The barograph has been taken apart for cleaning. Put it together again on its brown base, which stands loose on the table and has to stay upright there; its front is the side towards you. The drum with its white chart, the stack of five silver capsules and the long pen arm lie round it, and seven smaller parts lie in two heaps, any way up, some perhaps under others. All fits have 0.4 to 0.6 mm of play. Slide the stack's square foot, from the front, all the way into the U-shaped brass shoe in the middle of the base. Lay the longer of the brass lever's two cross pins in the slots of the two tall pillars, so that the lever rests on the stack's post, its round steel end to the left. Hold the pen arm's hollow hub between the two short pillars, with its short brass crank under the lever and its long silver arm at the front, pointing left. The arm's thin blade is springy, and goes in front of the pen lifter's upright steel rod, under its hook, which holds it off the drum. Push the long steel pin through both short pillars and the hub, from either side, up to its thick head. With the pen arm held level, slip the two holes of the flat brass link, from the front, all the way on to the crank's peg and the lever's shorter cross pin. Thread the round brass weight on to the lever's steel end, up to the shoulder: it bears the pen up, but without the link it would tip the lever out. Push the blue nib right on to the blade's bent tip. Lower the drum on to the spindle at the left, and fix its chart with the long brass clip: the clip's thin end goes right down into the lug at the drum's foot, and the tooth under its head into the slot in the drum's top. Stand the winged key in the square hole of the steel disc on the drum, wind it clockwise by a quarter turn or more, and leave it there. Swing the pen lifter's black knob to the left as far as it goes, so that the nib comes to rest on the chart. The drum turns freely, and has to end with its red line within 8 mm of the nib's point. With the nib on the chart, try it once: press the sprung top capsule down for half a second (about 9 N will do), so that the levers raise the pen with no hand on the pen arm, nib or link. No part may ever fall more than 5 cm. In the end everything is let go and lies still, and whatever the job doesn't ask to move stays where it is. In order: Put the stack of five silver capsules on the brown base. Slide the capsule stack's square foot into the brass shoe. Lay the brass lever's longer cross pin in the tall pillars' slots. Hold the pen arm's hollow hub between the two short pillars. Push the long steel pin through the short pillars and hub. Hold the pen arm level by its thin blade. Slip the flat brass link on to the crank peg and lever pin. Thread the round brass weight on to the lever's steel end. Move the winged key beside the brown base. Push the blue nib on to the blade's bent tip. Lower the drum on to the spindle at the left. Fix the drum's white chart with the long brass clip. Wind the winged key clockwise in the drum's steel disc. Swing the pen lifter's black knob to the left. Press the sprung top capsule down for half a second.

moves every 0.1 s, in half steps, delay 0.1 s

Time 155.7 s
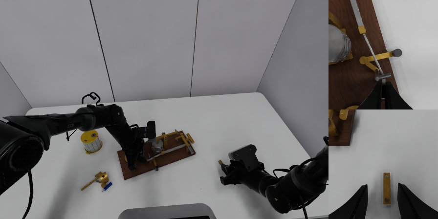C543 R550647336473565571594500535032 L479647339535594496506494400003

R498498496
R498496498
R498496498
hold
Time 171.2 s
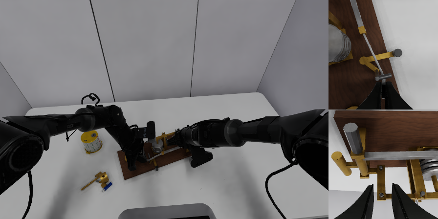C543 R511637358475577558407497463019 L479648339537593497506494400003

R585504484471558510500 L502534504510500479498
R590528481463570513500 L500522502507500486514
R586538472459572513500 L498512502502500494509
R572546455455570515500 L492482505
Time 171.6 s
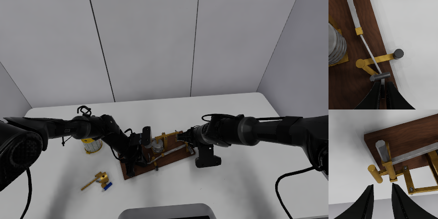C543 R524636354487584552401489494019 L480652338547588500504497400009

R562552446453568515500 L483456513504498500500
R549550435451568518500 L471436516506494502504
R539546429448566520500 L458424521508490505500
R526540424446564522500 L421442512507470515525
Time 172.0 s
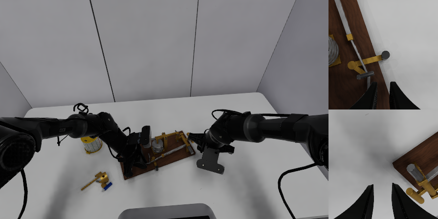C543 R533642346496594534407483534019 L479647335547588496501495400014

R516536423446562522500 L388462502506452525523
R500530422444560524500 L369478486508438531527
R490524421446560528500 L363486482510434531518
R477516426446560530500 L365488482514432527508
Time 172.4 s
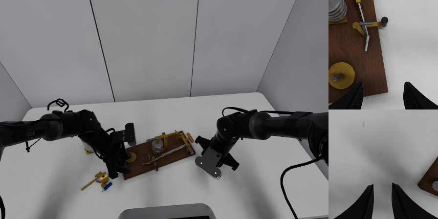C543 R535646334490599510427486567019 L464641330536593504523495403049

R469508432445560532500 L369488478518432525500
R460498441447558536500 L406508493517450517500
R454492448449558538500 L443528510513468511500
R447484462449556540500 L474522522512484503500
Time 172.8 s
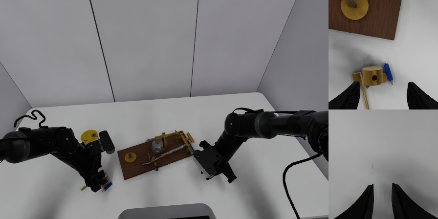C543 R530646325471595490455496589019 L446642323519597515551503414053

R442478472451556542500 L488508527510490501500
R441470484453556543500 L490500525508492501500
R442464494455556545500 L490498523508492501500
R445458510454556547500 L490498525508492501500
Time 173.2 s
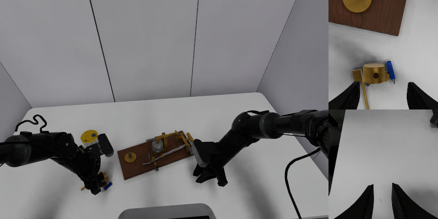C543 R521642321446582481485512598019 L445644323518597516552504415053

R448454520456558549500 L490498525508494501500
R455452535458558549500 L490498525508494501500
R463450545460556549500 L492496521508496501500
R472452554466552548500 L495496518506496500500
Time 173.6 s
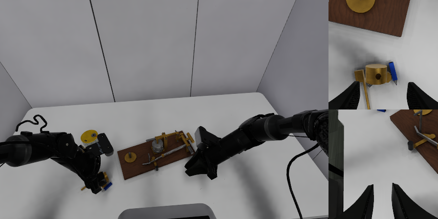C543 R514635326423562488511533594019 L445644324518597518554505416053

R478454559473548546500 L497496510
R487470539482532531500 L500498506
R493484520491516517500
R496494506495504510500
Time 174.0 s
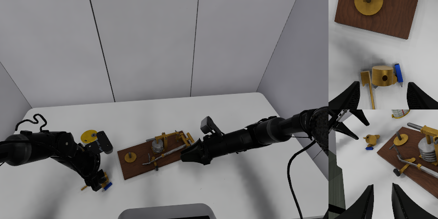C543 R510629334411545501526548584019 L444643326517597520555507417053

R498496500496500506500
R498496500498500506500
R498496500498500506500
hold
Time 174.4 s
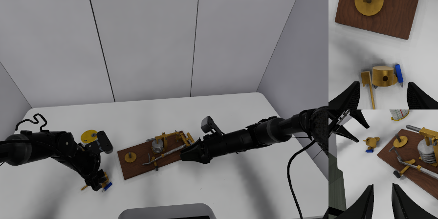C543 R510629334410544502526550583019 L444643326517597520555507417053

hold
hold
hold
hold
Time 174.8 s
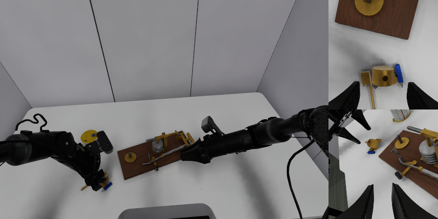C543 R510629334409543501525551583019 L444643326517597520555507417053

L502520502
L504536504500500498500
L506538506
L508536501500502496500
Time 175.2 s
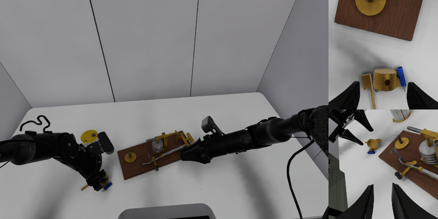C543 R510629334409542501525551583019 L445647327517596520555508417053

L510532497
L508528495498502498500
L506522494
L504520494
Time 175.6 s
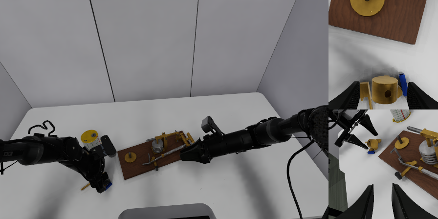C543 R510629334409542501525551583019 L445651328518596521554508416053

L502520494
L502520494
L503516492
L499510492
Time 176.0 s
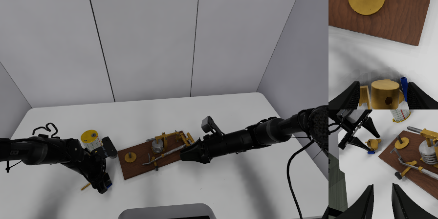C543 R510629334409542501525551583019 L446654328518596520555507417053

L497506492498500502500
L497506492
L497506492
L497504492498500500465
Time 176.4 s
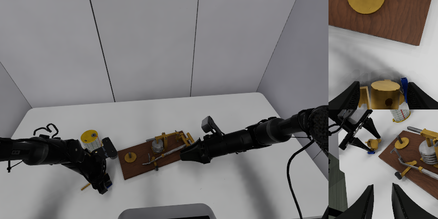C543 R510629334409542501525551583019 L446654328518596520555507416053

L499504492498500500465
L499504492498500500479
L501504492498500500487
L500504494500500500487
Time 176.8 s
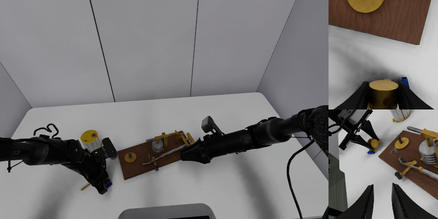C543 R510629334409542501525551583019 L445655328518596520554508416032

L498502494498500500487
L498502494
L498504494
L500504494
L500502494
L498502494
L498502494
L498502494
L500502494
L500502494
L500502494
L498502494
L498502496
L500502496
hold
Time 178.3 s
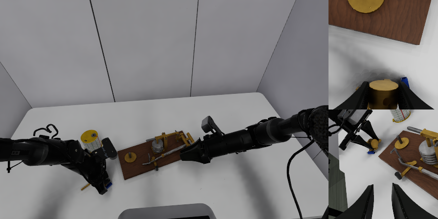C543 R510629334409542501525551583019 L445655328518596521554508417032

L498468506504502502490
L495434512508506505490
L478436555525522516490
L462450605548536526490
L466460634562548531490
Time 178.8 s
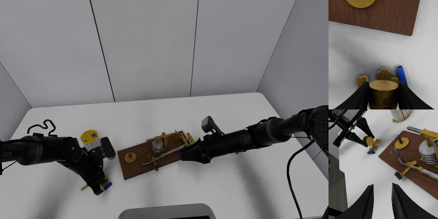C543 R510629334409542501525551583019 L443650328514597520548511413032

L474460638566554531490
L490456630564558529490
L501452624562562529490
L513446617560564527490
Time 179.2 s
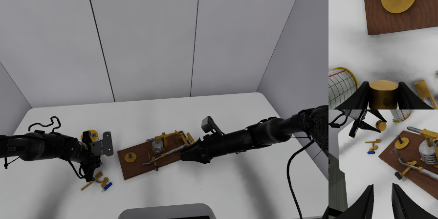C543 R510629334409542501525551583019 L438649344509590543517542411032

L524442612560564527490
L537440601559566522490
L545438592559568520490
L558438577557570518490
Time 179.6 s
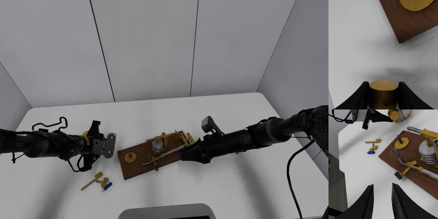C543 R510629334409542501525551583019 L440646358515578561479562425032

L565440565555570516490
L572440552553572514490
L577442540551574512490
L581446522551576510490
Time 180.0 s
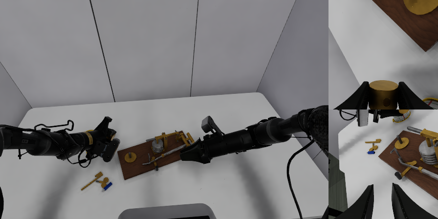C543 R510629334409542501525551583019 L448642364533566568448573455032

L584448508550578508490
L583452490548578504490
L582456478546578501490
L577460462542580497490
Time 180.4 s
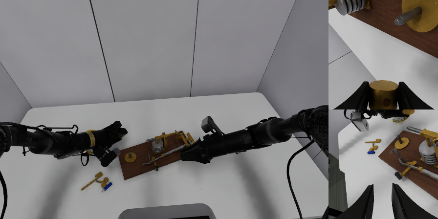C543 R510629334409542501525551583019 L458640364555556562434575490032

L572462449540582495490
L563464438537578493490
L555468432533576490490
L556472450525556490490
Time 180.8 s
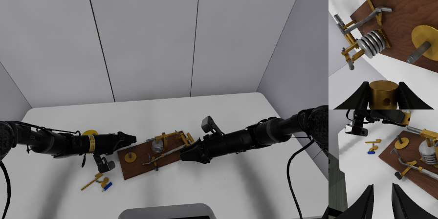C543 R510629334409542501525551583019 L468639355578547542439573531032

L559474468517538489490
L543474489511520491490
L532472498509512491490
L520472503509508493490
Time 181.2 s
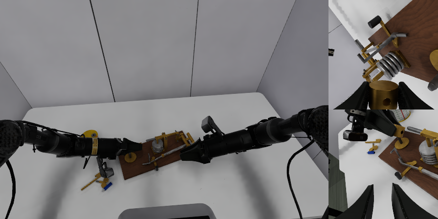C543 R510629334409542501525551583019 L475640348587542526450572548032

L516470505509508493490
L516470507509508493490
L516470507507508492490
L514478503504506494490
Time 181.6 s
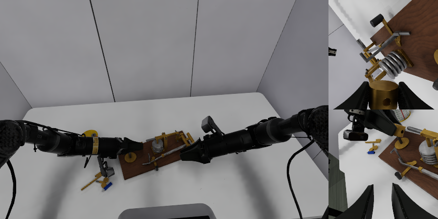C543 R510629334409542501525551583019 L476638348588541526452572550032

L508486499
L504494498
L502496500
L500496502
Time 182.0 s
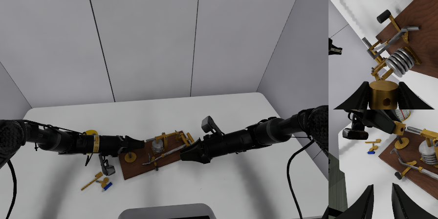C543 R510629334409542501525551583019 L477636348589539524454572552032

hold
L497496508500492504490
L495496512499484508490
L493498512499484508490
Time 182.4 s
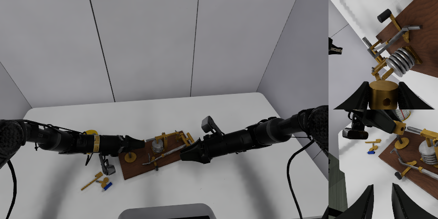C543 R510629334409542501525551583019 L477636349589539525454572552032

L493500514499484508490
L495502512499484508490
L497504508502490506490
L500504502502496504490
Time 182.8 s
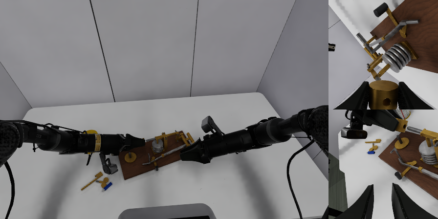C543 R510629334409542501525551583019 L477636350586542530448570549032

hold
L498502502
L496502502
L496504502
L496502502
L496502502
L496502502
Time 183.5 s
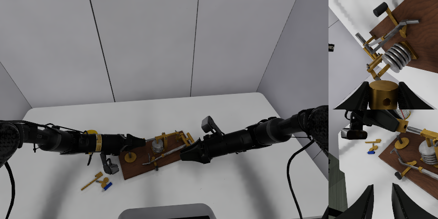C543 R510629334409542501525551583019 L477636350585543531447569549032

hold
hold
hold
hold
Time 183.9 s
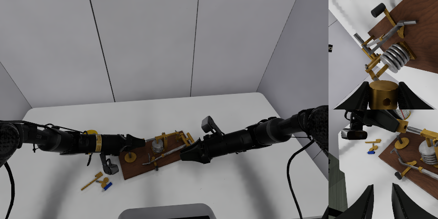C543 R510629334409542501525551583019 L477636350584544531446569549032

L500500502500500498509
L498500504
L500500502
L502502502
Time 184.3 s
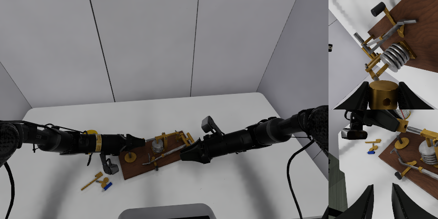C543 R510629334409542501525551583019 L477636350584543532446569549032

hold
L504502502
L504502502
L504502502
L504502502
L506502502
L506502502
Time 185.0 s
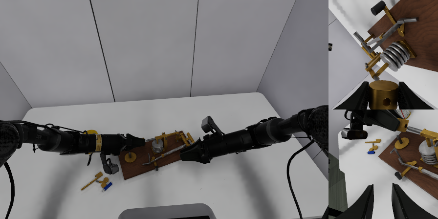C543 R510629334409542501525551583019 L477636351584543532446569549032

L504502500
L504502500
hold
hold
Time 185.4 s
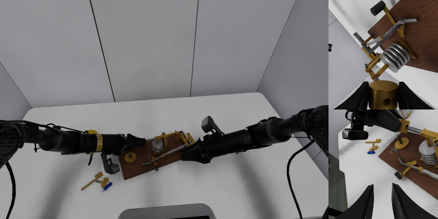C543 R510629334409542501525551583019 L478636351584543532446569549032

hold
L502500500
L504500500
hold
L502500500
L502500502
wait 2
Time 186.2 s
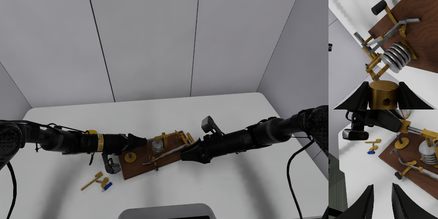C543 R510629334409542501525551583019 L478636351585543532447569549032

L502500500
L504500502
L504502502
L502502504
L502502504
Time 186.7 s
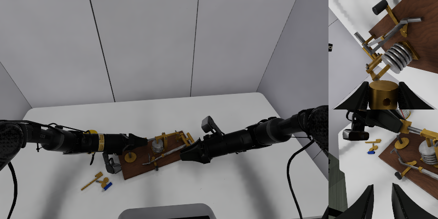C543 R510629334409542501525551583019 L479636351585543531447569549032

L508502507500500500500
L512502507
L510502505
L510502505
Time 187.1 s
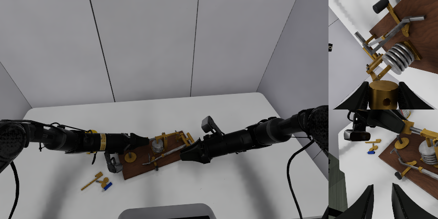C543 R510629334409542501525551583019 L480637352585542531448569549032

L512502507
L509502509
L511502509
L511502509
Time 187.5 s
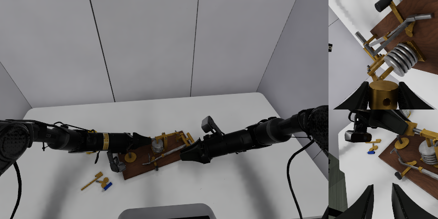C543 R510629334409542501525551583019 L482637352585542531448570549032

L510504507
L510502507
L511502509
L510502507
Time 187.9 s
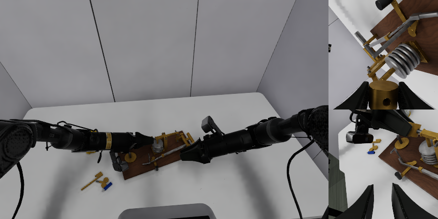C543 R510629334409542501525551583019 L484637353585542531448570549032

L512502507
L511502509
L510500507
L506500504
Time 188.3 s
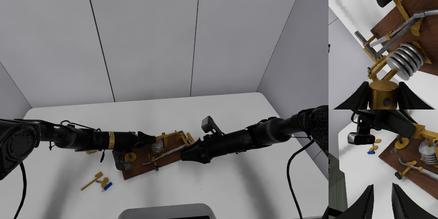C543 R510629334409542501525551583019 L486637354585542531448570549032

L504500504
L504500504
L504500504
L500500500
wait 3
L498504502
L498510504500500500500
L498508504500500500514
L498508504500500500509
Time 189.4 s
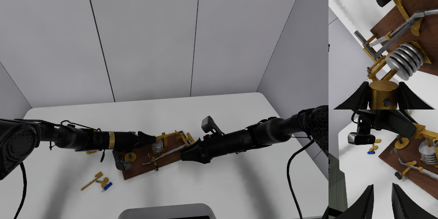C543 R510629334409542501525551583019 L486637354585542531448570549035

L496506500
L496510496
L496510496
L494512496
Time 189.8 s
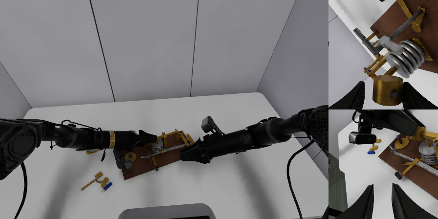C543 R510629334409542501525551583019 L486637355585542532448570549042

L479498486
L462486475
L437472487499492508500
L421462506501482514500
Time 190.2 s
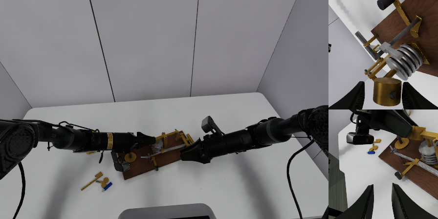C543 R510629334409542501525551583019 L484637353585542531448570548042

L436450553503458520495
L453444591500436522495
L455452599494422522495
L449456590489416515495
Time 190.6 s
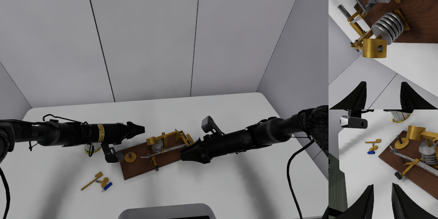C543 R510629334409542501525551583019 L475629361571550550431563535037

L439470566481414513495
L432480545477414510495
L428486523475414506495
L425488506476414504495
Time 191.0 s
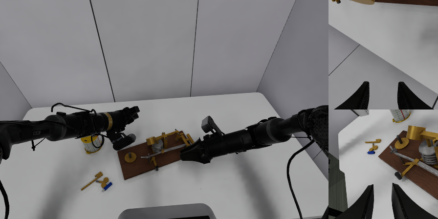C543 R510629334409542501525551583019 L468626371542559568419558500031

L425498482474414502495
L429506461472416504495
L433516435467418506495
L436522415463420507495
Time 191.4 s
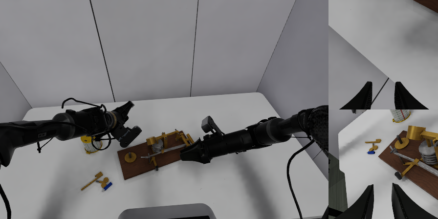C543 R510629334409542501525551583019 L457627368503573569430550450024

L442530391459420511495
L447538374457422515495
L451538354454428521500
L452540342452432527500
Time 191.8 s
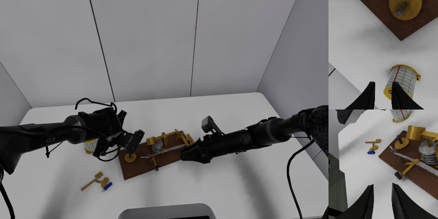C543 R510629334409542501525551583019 L449632351474585546456532416017

L457550348454444529500
L462564359456456529500
L466566415470476520500
L470564466485490511500
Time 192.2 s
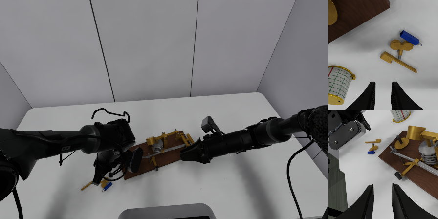C543 R510629334409542501525551583019 L445641328454588515480506402017

L479538492494496506500
L484518501
L484504501
L484500499
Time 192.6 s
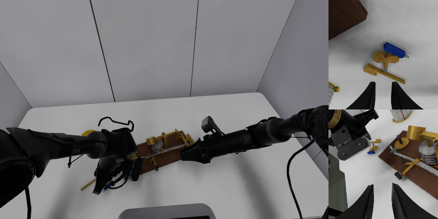C543 R510629334409542501525551583019 L444647326453588510482501402017

L484500499
L486500499
L486500499
L488500499
L492498497
